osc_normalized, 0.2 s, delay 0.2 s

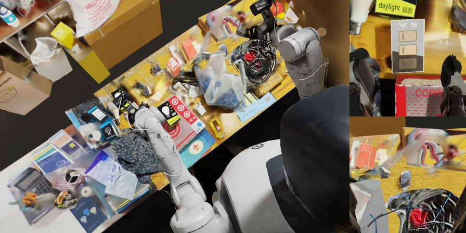R 564 -254 327, 81 11 -57, 14 -99 2, 120. L 476 307 108, 49 20 -85, 37 -93 0, 80. Camera 175 226 1129, 20 -7 -98, -39 -92 -1

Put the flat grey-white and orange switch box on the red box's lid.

[0.000, 0.000, 0.000, 0.000, 0.000, 0.000, -1.00, 0.005, 0.004, -0.040, 0.000, 0.000, 0.000, -0.34]
